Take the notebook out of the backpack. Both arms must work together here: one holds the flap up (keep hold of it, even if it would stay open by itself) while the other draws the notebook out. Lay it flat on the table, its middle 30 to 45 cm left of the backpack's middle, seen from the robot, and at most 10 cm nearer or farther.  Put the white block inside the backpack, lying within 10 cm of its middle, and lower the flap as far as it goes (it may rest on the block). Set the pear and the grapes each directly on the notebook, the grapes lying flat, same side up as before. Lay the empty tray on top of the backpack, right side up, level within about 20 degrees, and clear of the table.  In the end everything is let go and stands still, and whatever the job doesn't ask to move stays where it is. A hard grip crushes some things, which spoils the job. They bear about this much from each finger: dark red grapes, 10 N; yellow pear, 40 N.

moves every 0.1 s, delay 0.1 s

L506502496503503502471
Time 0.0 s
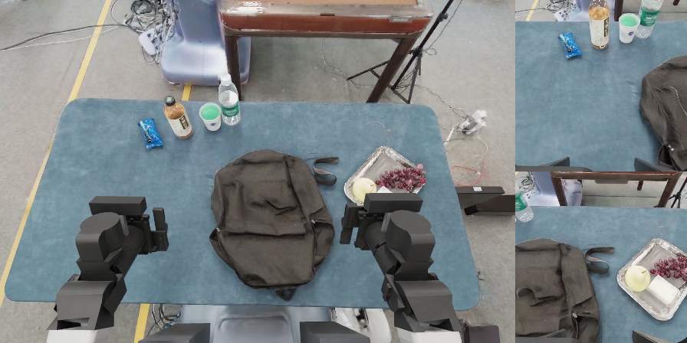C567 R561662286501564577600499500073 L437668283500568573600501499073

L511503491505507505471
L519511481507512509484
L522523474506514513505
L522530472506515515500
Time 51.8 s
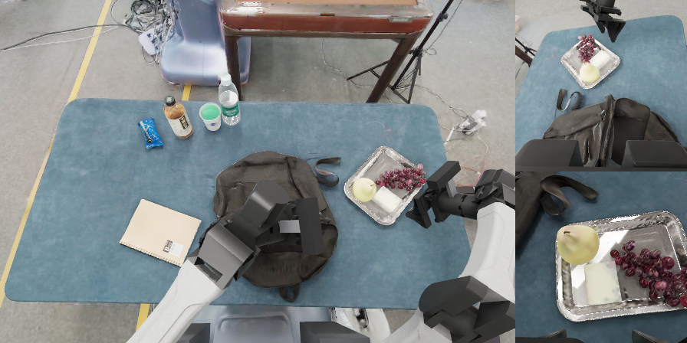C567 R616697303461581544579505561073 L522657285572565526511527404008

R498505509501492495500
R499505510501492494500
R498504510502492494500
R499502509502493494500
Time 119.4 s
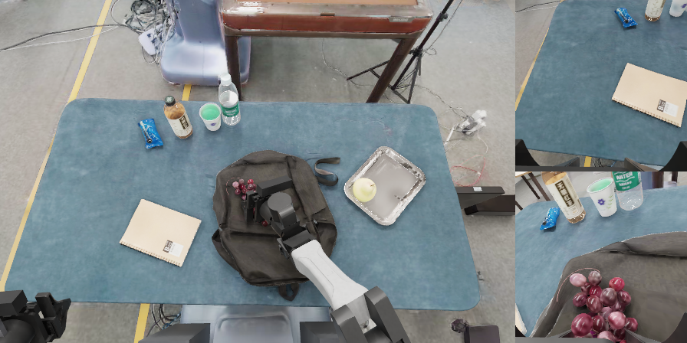C567 R495706310450548572586532539056 L395663242490569572600507507050

R502503498
R502503498
R502503498
R502503498
R502503498
R502503498
R502497498
R501491499
R500484500
R500479502
R499479504503501500500
R498480505504500500500
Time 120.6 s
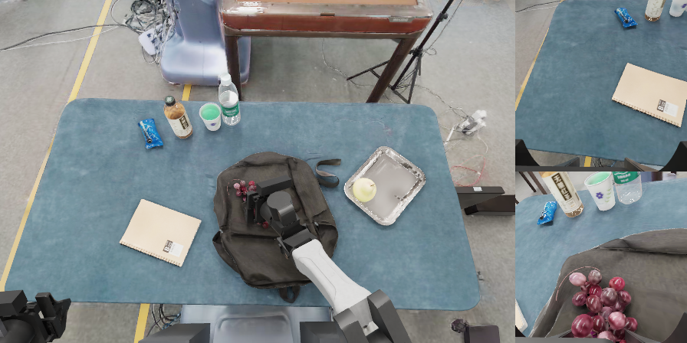C567 R496706309451553569587532537056 L395663242490569572600507507050

R498480506505500501500
R498480506505501501500
R498480506505501501500
R498480506505500501500
R498480506505500501500
R498480506505501501500
R498480506505501501500
R498480506505500501500
R498480506505500501500
R498480506505500501500
R498480506505501501500
R498480506505500501500
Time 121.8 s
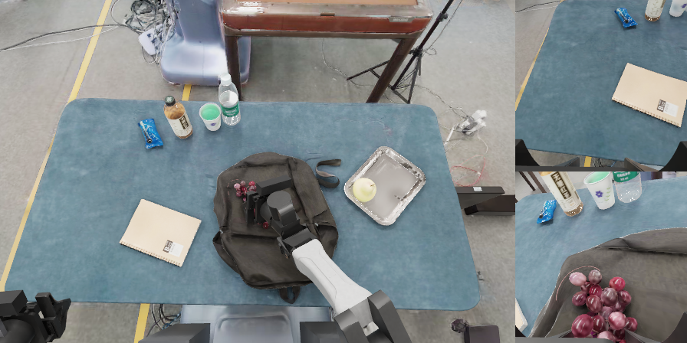C567 R496706309451553569587532537056 L395663242490569572600507507050

R498481507505501501500
R497480507505500501500
R497480507505500501500
R497480507506501501500
R497480507506501501500
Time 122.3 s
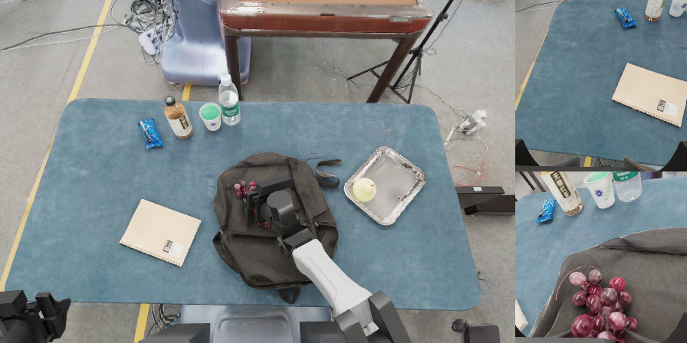C567 R496706309451554569587532537055 L395663242490569572600507507050

R498481507506500501500
R498481507506500501500
R497481507505500501500
R497481507505501501500
R497480507506501501500
R498480507506501501500
R490472506507497500500
R482464505508494500500
R468459504510490499500
R455453504513486500500
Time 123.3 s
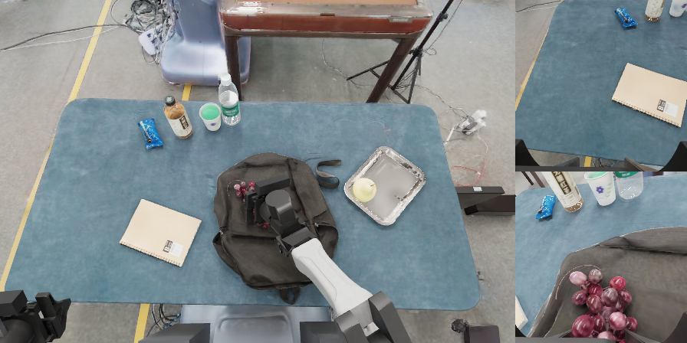C567 R495705307451557566587529539055 L395663242490569572600507507050

R450451505515484502500
R448457506515483502495
R449467505513483501495
R447477503512483500495
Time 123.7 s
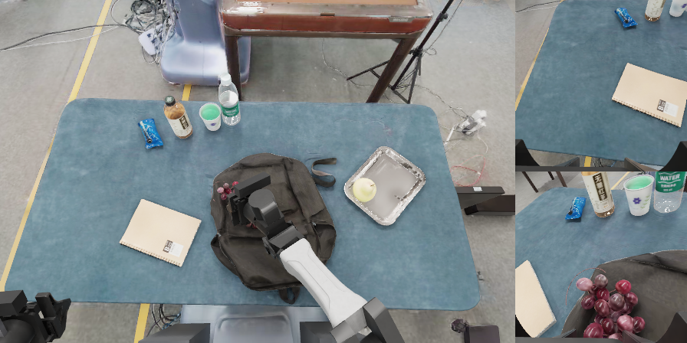C567 R481697306441552563580524555045 L395663242490569572600507507050

R458481503510486501495
R458484501509486501495
R455484502510485500495
R447484501510483500495
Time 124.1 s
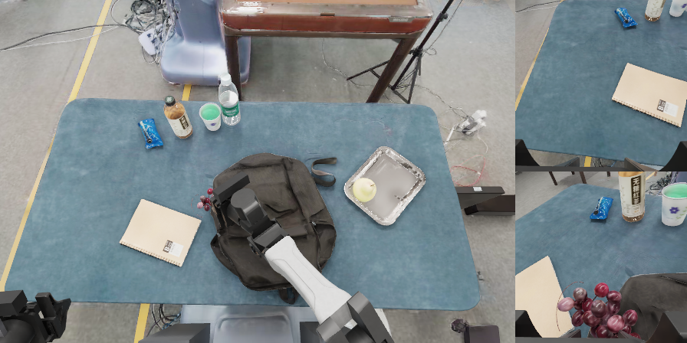C567 R470697304435550556572520566040 L395663242490569572600507507050

R457484500509486501495
R457485499509486502495
R454487499510486502495
R448489500511485502495
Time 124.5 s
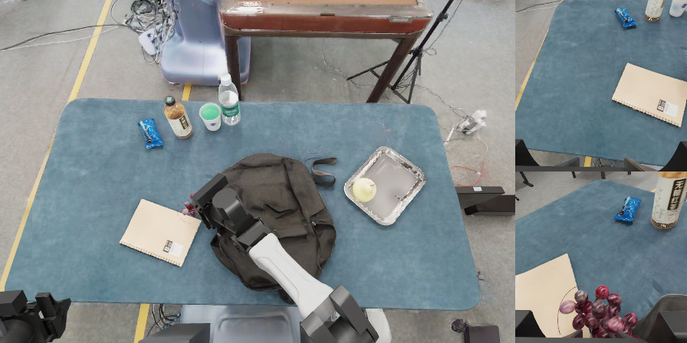C567 R458699302428550549563515576036 L395663242490569572600507507050

R456488499509488503495
R455488498509487503507
R453488499510487503500
R449490500511486503500
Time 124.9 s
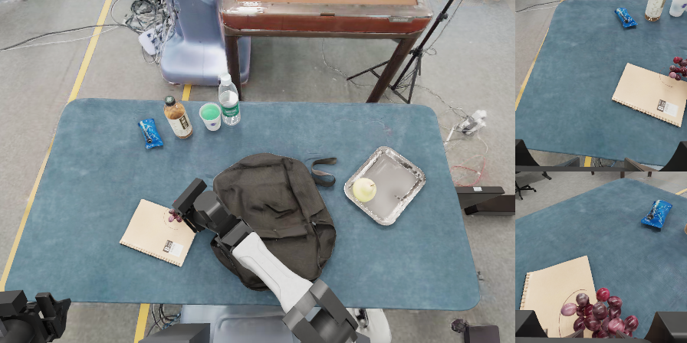C567 R446702299423549541553512584035 L395663242490569572600507507050

R457487500510488503500
R457484501511488504500
R455481504513487505500
R452482505514487505500
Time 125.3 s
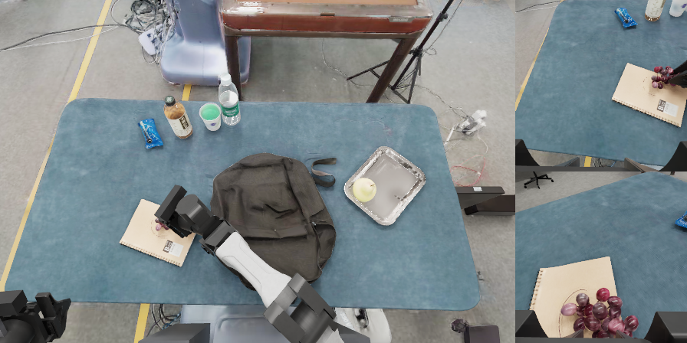C567 R435707296420550533542508590035 L395663242490569572600507507050

R461483503512489504500
R471490503510492505500
R480493506508496506500
R485495510508498506500
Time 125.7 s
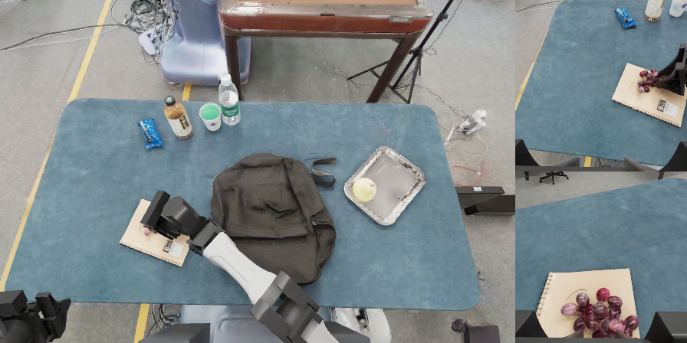C567 R427710294417548527533505594035 L395663242490569572600507507050

R488499509506499504500
R490503507506499503500
R491504507505499503500
R492507506505500502500
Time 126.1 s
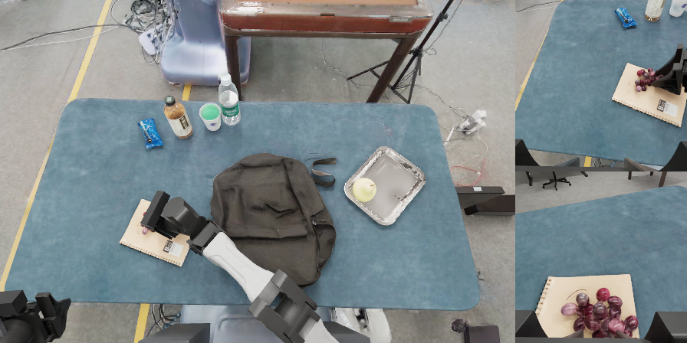C567 R425710295415545527532504595035 L395663242490569572600507507050

R494507505504500501500
R495509505504500500500
R495512504503500500500
R495515504503500500500
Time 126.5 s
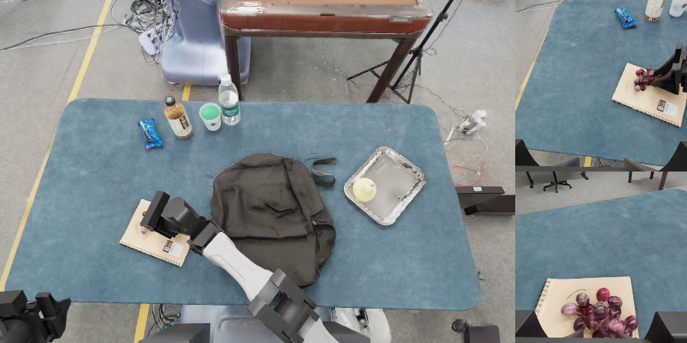C567 R425711295414544528532503595035 L395663242490569572600507507050

R496515504503500500500
R497515504
R497515503
R497515503
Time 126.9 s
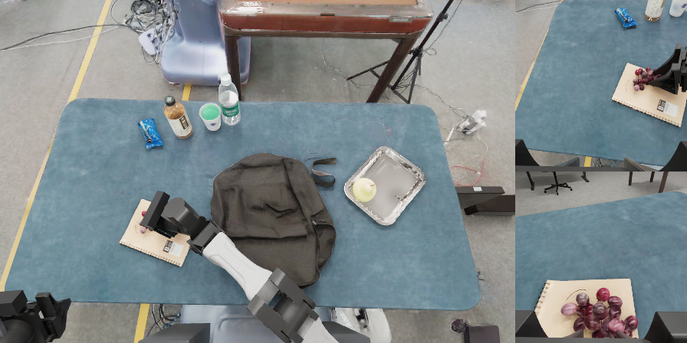C567 R424711296414543528532503595035 L395663242490569572600507507050

R498515503
R498515503
R498515503
R498515503
R498515503
R499515502
R499515502
R499508502502501498514
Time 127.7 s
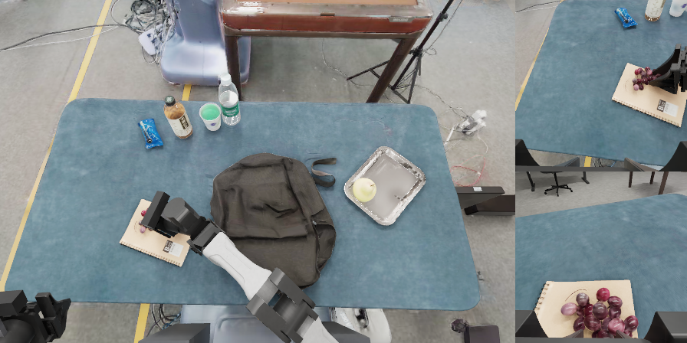C567 R424711296413542528532503595035 L395663242490569572600507507050

R499501502502501498507
R498498500501501498507
R496491498
R494482497501500501505
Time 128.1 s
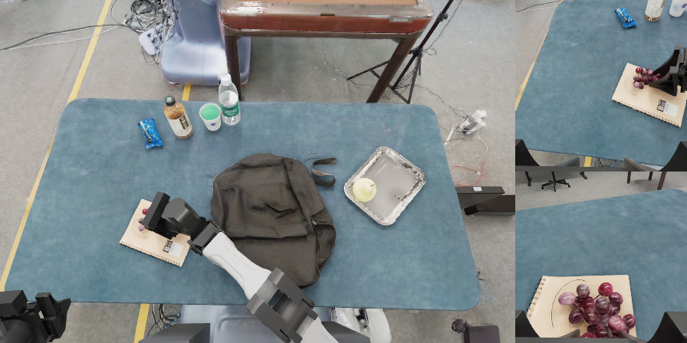C567 R425713296415545528532501595049 L395663242490569572600507507050

R494474499
R493464499502500503500
R493454500503500503500
R494438501504500504500
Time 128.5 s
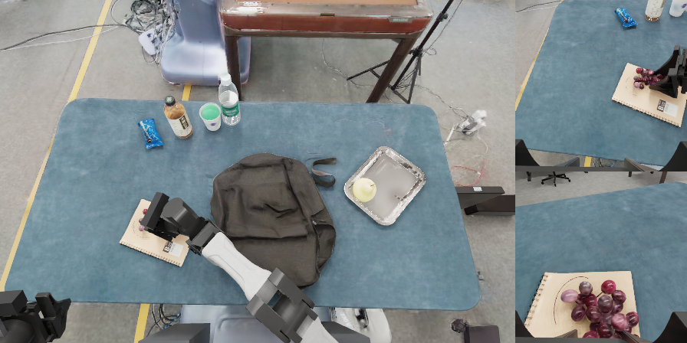C567 R425713295416548527532503595048 L395663242490569572600507507050

R496422502505500506500
R494424504507500508526
R490426507509500510526
R503426509509503510514
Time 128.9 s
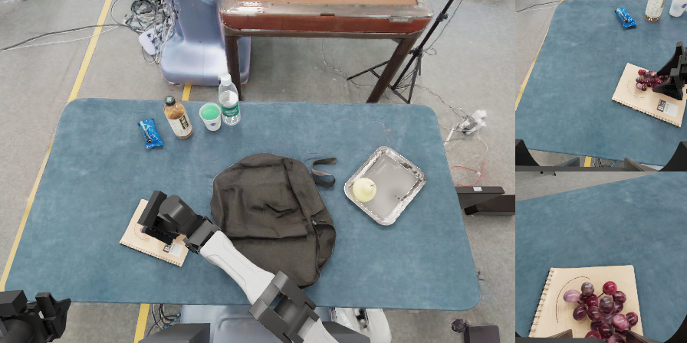C567 R427709293419553525532505595076 L395663242490569572600507507050

R519429509508505509500
R532430508507507507500
R525438511507507507500
R531447516507508506500
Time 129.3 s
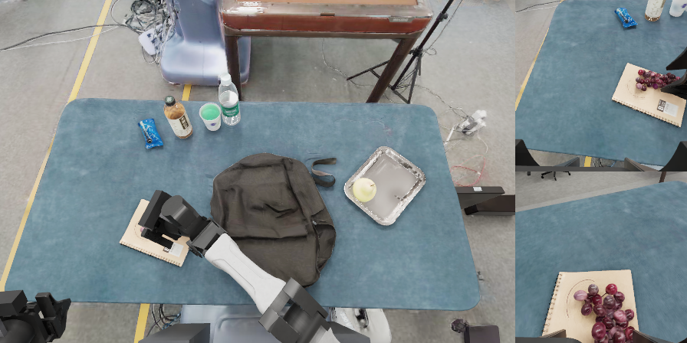C567 R433700292418551527534504594074 L395663242490569572600507507050

R538456515505509505500
R545460513504510503500
R535457514506509505500
R534453514507509505500
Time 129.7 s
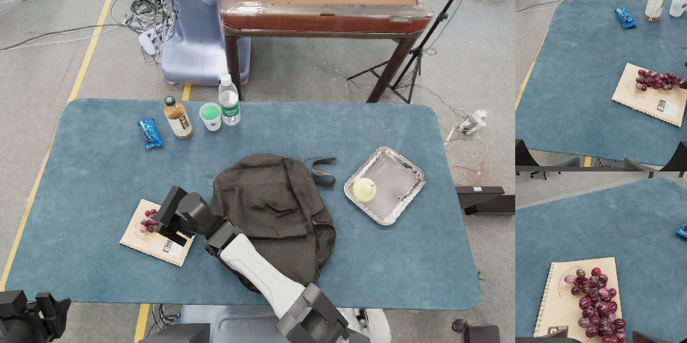C567 R445699294422553532540504591074 L395663242490569572600507507050

R537453512506509505500
R543455511506510504500
R536457513506509505500
R537459513506509504500
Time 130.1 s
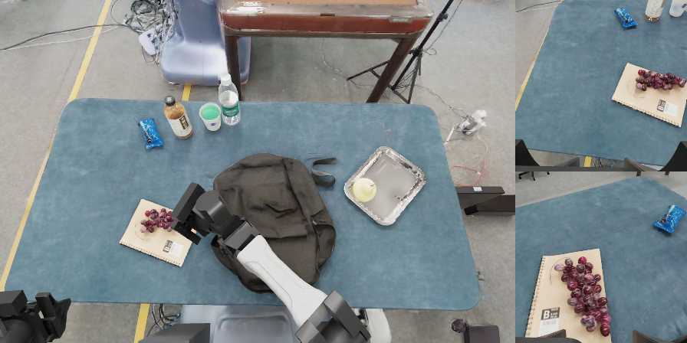C567 R456694295424554538547504588074 L395663242490569572600507507050

R539460511506508504500
R545461510505509503500
R536461510506508503500
R536461510506508503500
